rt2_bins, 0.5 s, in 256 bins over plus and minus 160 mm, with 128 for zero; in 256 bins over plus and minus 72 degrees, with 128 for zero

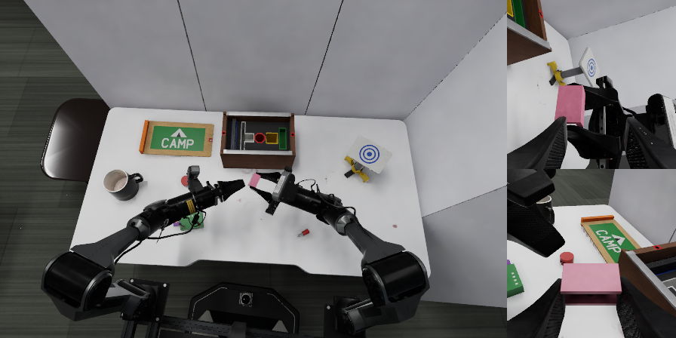R 332 -11 202, 37 89 -26, 93 -36 10, 37. L 308 43 237, 47 -87 -15, -19 -26 95, 43. Camera 52 -18 996, 37 3 -93, 7 -100 0

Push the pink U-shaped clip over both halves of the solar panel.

0 129 128 127 127 128 127 255 128 128 128 128 128 128 143
